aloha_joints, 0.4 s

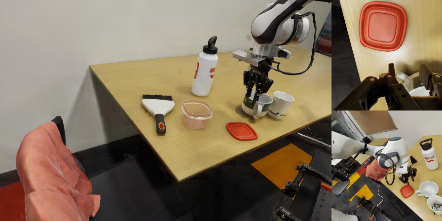R joints -36 31 0 -112 -1 135 81, 470 -332 129, -12 9 -99, 87 -46 -14, 41. Camera 261 540 534, 49 -68 -54, -75 -64 12
[-0.627, 0.541, 0.007, -1.955, -0.012, 2.363, 1.422, 0.47]

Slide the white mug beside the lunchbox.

[-0.712, 0.522, -0.009, -2.014, -0.037, 2.484, 1.214, 0.46]
